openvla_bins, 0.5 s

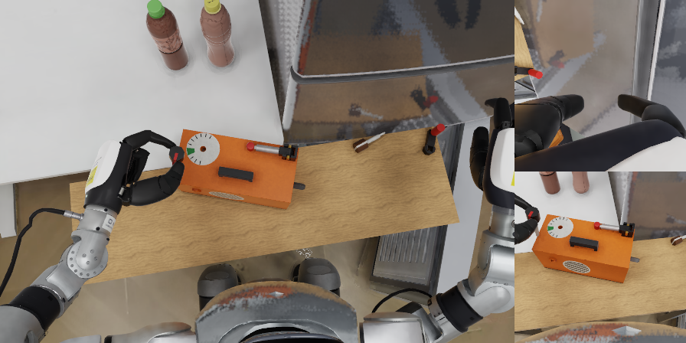R 374 -86 643, 1 -66 75, -4 -75 -66, 38, tips -19 95 190, -19 148 198, -18 100 111, -38 101 108, -57 106 101. L -148 -28 711, 86 -29 41, -39 -90 18, 26, tips 10 100 190, 12 142 195, 12 102 112, 31 108 109, 50 113 101. Camera 891, 0 -21 -98

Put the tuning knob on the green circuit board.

128 128 128 128 128 128 99 128 128 128 128 128 128 128 128 128 128 128 128 128 128 128 142 115 130 131 146 120 0 128 128 128 128 128 128 128 128 128 128 128 128 128 128 128
